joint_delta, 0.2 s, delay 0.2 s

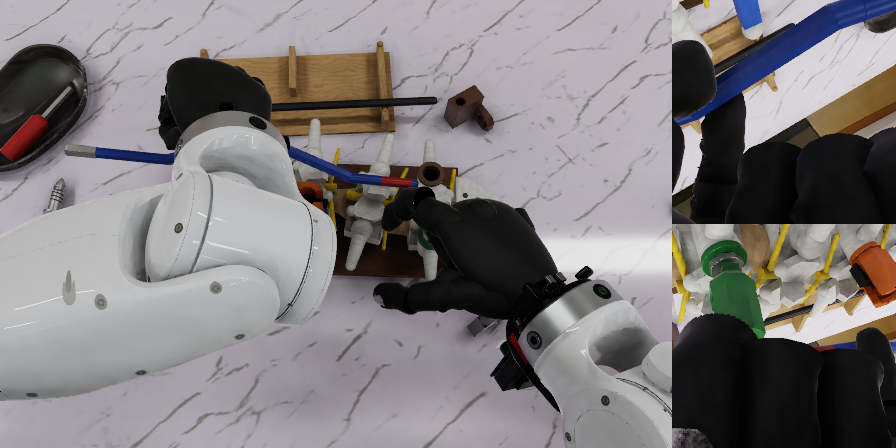R joints -71 -27 19 -127 -8 29 -24, 323 -48 155, 3 85 -53, -98 12 14, 50, tips -30 -107 212, -18 -171 208, -24 -125 103, -9 -127 94, 10 -120 89. L joints 48 -57 -16 -114 101 48 -86, 434 109 161, 6 1 -100, 95 31 6, 7, tips 5 153 189, 5 157 181, -15 136 94, 0 135 82, 16 127 79. Camera 151 -2 700, 35 2 -93, 0 -100 -2

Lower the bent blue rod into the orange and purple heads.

R500500500500500500500503t500500500i500500500 L595498473474573475511493t500500500
